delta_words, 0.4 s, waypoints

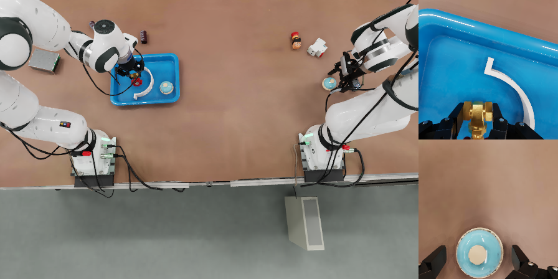R 598 1084 539, -36 93 -1, -4 0 100, 87. L -367 1065 572, -1 100 1, 95 0 32, 41. Camera 1104, 0 97 23, 100 0 0

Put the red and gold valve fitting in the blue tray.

R left 2 away 2 tipright 1 close 22 L right 4 down 5 away 1 tipnear 1 open 15
